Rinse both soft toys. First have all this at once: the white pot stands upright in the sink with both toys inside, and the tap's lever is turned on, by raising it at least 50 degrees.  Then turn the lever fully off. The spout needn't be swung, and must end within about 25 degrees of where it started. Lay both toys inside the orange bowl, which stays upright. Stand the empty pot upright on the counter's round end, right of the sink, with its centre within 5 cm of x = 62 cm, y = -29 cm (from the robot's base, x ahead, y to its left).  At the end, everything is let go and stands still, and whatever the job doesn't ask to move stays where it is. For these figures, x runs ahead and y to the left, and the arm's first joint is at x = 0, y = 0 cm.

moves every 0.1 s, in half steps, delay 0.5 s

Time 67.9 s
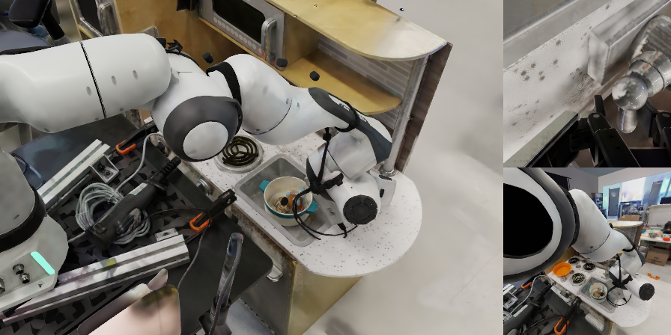C550 R561756471512554583449432552038e470639400

R496468475497490486500
R492462466497492490500
R485458461498492492500
R478450453497490490500
R474444444496488488500
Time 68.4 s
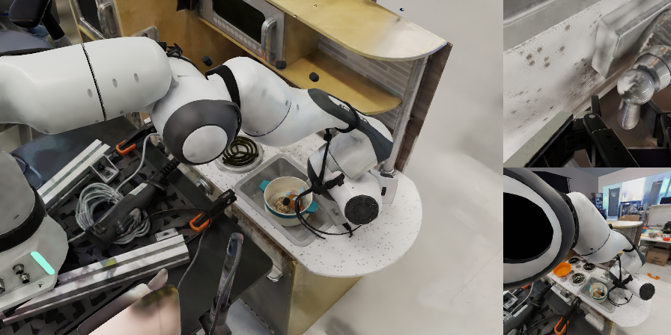C550 R563756471513553584442436550042e470640400

R467444440497490490516
R460446439499490494516
R455452447500492496526
R453456452501492497516
R456462466501492497512
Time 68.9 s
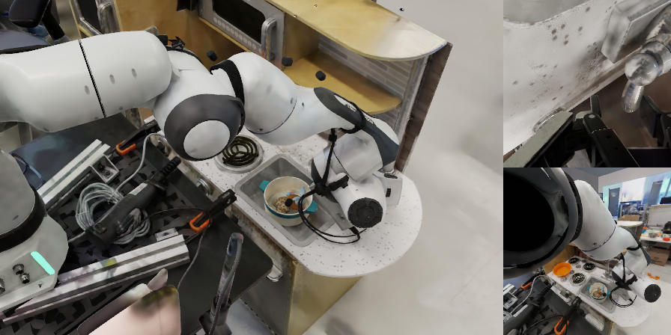C550 R565753466515554583437440550042e472635398

R462466479501492497506
R468468490503494496500
R472470494503494496500
R475472495503494496500
R478472496503494496500
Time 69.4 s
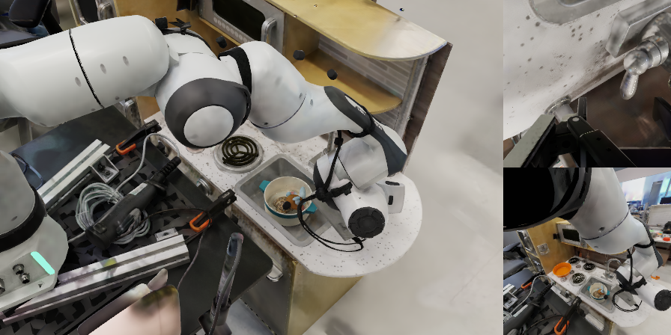C550 R563749457515554583435442549067e475626396

R480478492
R478490489
R474504489
R473516491
R479520495
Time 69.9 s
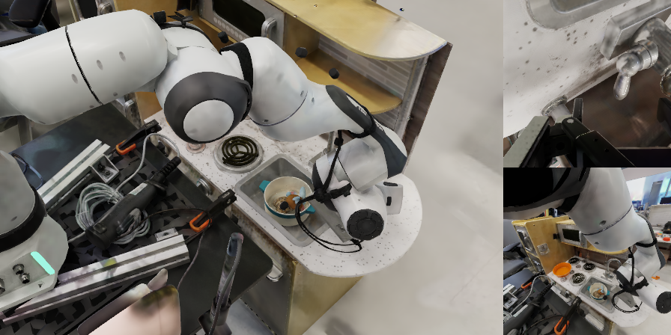C550 R562747456514554583434443548070e475623395

R488514499
R498508501
R504502503
R505502502
R507502501
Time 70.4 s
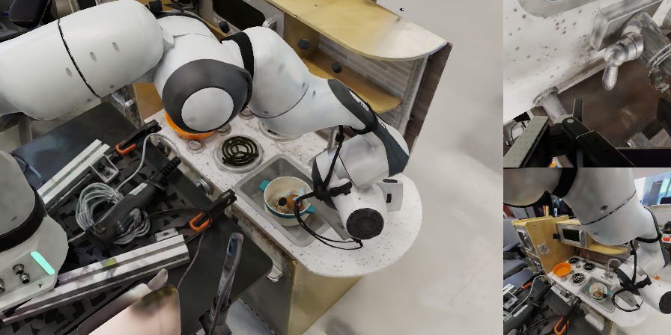C550 R560743455513553584432443546070e475618395

R507500501
R507500501
R506500504
R505502502
R504502503
R503504501
R503504501
R501506502
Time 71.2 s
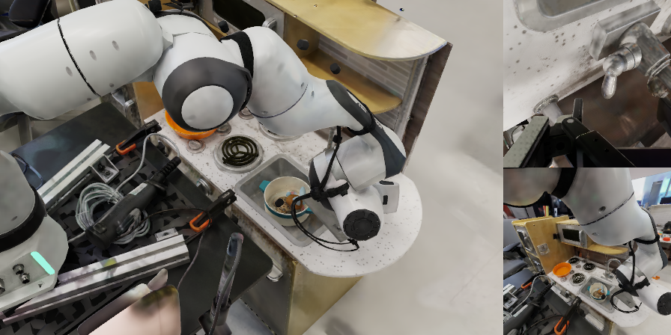C550 R558744455513553584432443547070e475618396

R500506500
R498506501e500504500
R496510500498500505500e499504503
R488512499494500510500e499502503
R479518497492500515500e498498505
R468524494486500521500e497494508
R459530490481500525500e496490509
R451534487477500530500e497486511
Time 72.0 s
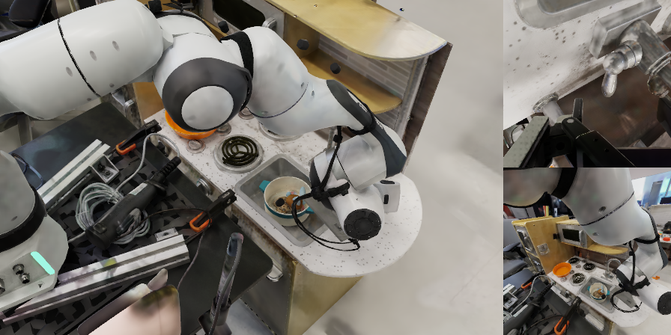C550 R559744455513553584433443547070e475618396

R442536483473500531500e496482513
R437536478470502533500e496478513
R434534475466504535500e494472514
R433530474464508536500e494468514
R432524472462510535500e492462515
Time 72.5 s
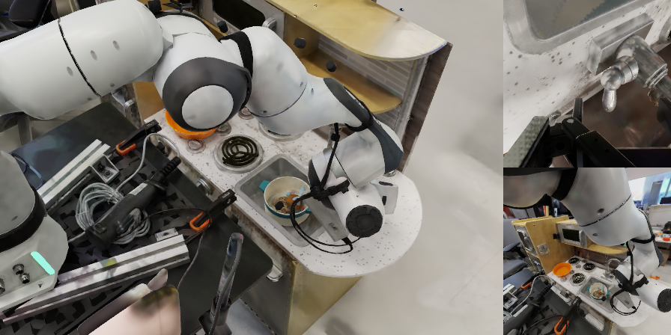C550 R555747455507558581440438550070e475619397

R431516470461510533500e492456515
R432510467458512533500e492452515
R435504466456514529500e490448516
R439500464455516525500e490446516
R443496466455516521500e488446517
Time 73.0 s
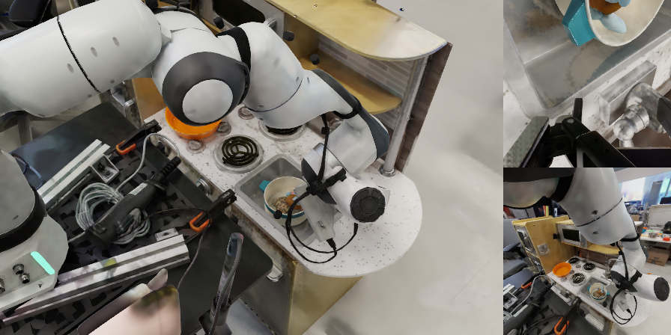C550 R545756451494572569455436563070e474618399

R446492469455518516500e488446517
R451488474457518513500e488446517
R455484478459518507500e488446515
R460480482462518504500e488446515
R462478488464518500500e487446514
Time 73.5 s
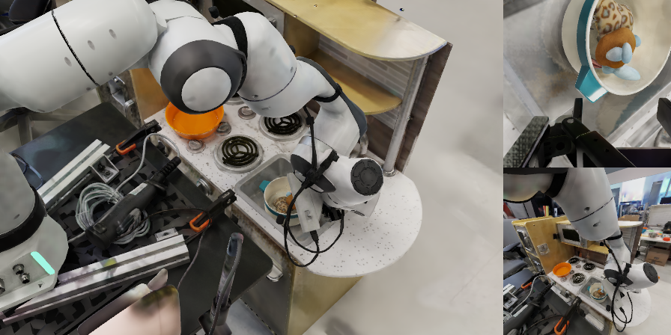C550 R536762445484586549473449581070e472616403

R465474493467518497500e487446514
R469472500470518493500e487448514
R470468506473516491500e486448512
R471466513477516489500e486448512
R472464519483514488500e485450510
